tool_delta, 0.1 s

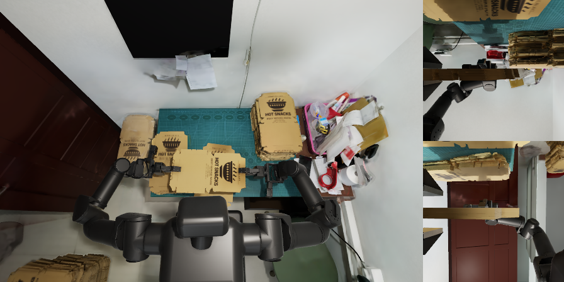R 141 1045 225, -100 -5 4, 5 -100 0, 41. L -184 1039 235, 100 0 -4, 0 -100 0, 12. Camera 1237, -1 93 36, 100 1 0

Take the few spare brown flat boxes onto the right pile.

R500500506500500500499 L500500500500500500488
